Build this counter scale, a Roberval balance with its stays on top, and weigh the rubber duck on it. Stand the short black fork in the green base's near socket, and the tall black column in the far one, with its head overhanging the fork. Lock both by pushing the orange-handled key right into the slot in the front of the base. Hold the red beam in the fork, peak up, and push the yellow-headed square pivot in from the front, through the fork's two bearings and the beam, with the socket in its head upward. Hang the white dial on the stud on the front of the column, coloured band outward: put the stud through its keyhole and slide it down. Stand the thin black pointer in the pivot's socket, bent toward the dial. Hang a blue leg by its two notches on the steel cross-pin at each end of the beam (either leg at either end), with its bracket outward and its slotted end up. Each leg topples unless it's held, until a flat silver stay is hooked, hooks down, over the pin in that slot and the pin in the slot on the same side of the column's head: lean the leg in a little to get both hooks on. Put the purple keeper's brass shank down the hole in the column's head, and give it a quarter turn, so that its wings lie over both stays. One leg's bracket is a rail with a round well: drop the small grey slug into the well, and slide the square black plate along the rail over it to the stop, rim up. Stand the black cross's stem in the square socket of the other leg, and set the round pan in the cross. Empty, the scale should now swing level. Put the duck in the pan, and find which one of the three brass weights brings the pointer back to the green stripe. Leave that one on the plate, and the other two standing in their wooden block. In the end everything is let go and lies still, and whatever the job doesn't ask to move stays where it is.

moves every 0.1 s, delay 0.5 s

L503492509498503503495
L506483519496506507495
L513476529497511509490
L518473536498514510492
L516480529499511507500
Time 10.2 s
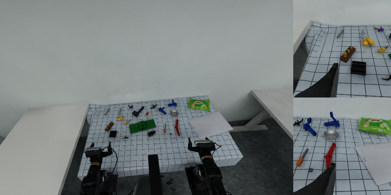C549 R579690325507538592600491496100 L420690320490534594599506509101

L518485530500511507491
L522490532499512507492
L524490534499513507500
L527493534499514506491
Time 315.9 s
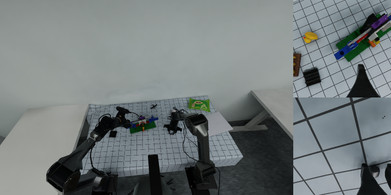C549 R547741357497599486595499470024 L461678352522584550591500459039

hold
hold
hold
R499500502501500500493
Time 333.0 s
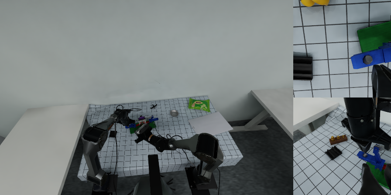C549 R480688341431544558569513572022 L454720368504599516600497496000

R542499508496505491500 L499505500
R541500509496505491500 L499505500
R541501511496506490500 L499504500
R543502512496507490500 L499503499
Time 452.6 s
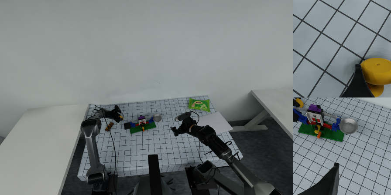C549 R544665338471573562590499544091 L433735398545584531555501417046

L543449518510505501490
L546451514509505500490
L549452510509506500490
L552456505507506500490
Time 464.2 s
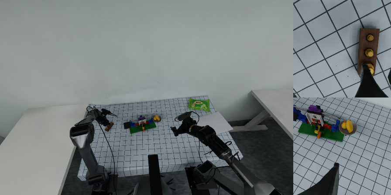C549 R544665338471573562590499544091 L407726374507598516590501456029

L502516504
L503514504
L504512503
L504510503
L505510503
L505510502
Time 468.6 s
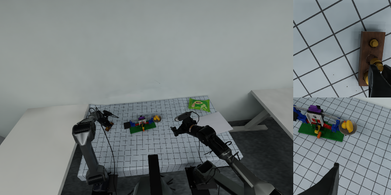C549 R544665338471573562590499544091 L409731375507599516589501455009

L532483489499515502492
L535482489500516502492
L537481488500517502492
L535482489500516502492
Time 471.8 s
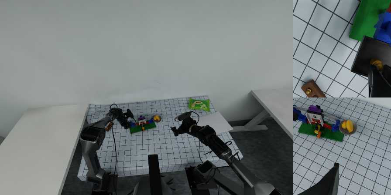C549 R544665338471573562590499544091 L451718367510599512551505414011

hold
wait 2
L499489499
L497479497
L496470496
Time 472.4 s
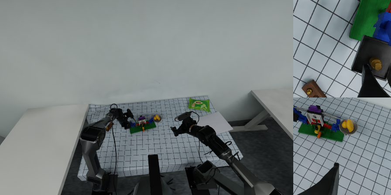C549 R544665338471573562590499544091 L451718367510599512550505414026

L496463497
L497472498
L497482499
L497490500
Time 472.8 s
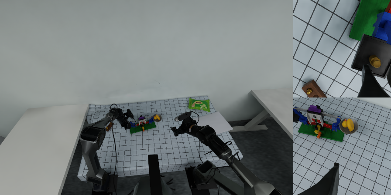C549 R544665338471573562590499544091 L451717367510599512550505414026

L497492501
L498492502
L498493501
L498494501
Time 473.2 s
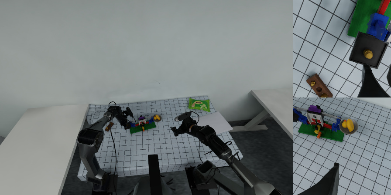C549 R544665338471573562590499544091 L451710366510599511549505413026

L498496500
L499498500
hold
hold
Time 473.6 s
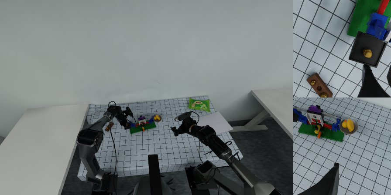C549 R544665338471573562590499544091 L451709366510599512549505413026

hold
L497489497505499499522
L495478494509498498522
L493468490513498497537
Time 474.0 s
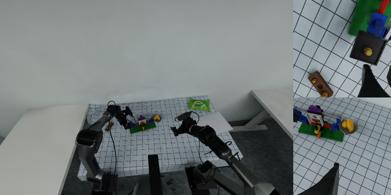C549 R544665338471573562590499544091 L450708366510599512550506414026

L492463490517498496527
L491459489519498496535
L491456488520497496522
L491454487521497496516
L490453487522497495507
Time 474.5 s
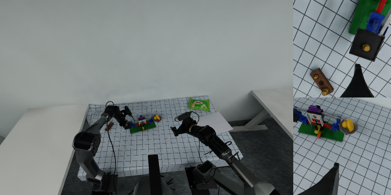C549 R544665338471573562590499544091 L449699364511597522551513415066

L493470492515498497500
L497487498508499498500
hold
L501503502
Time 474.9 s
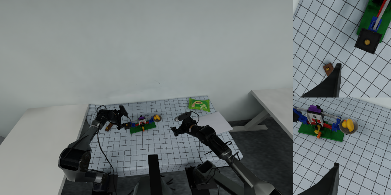C549 R544665338471573562590499544091 L445683359514589544555530422098

L501503502
L501502502
L501502501
L502501501
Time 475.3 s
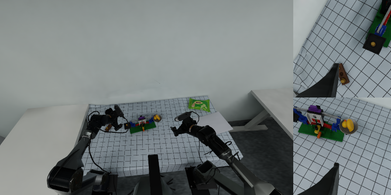C549 R544665338471573562590499544091 L444677357515584552556536426100

L501501500
hold
hold
hold
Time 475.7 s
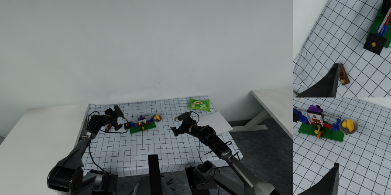C549 R544665338471573562590499544091 L444677357515584553557536426100

hold
hold
hold
hold
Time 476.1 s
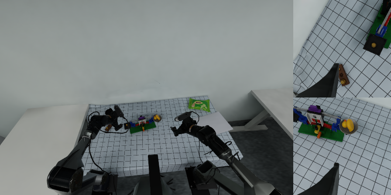C549 R544665338471573562590499544091 L444678357515584553557536426100

hold
hold
hold
hold
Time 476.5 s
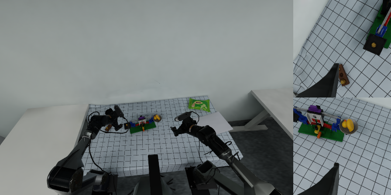C549 R544665338471573562590499544091 L444678357515584553557536426100

hold
hold
hold
hold
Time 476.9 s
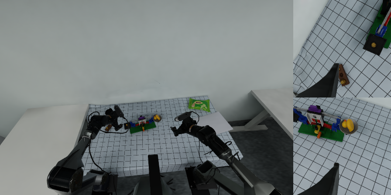C549 R544665338471573562590499544091 L444678357515584553557536426100

done
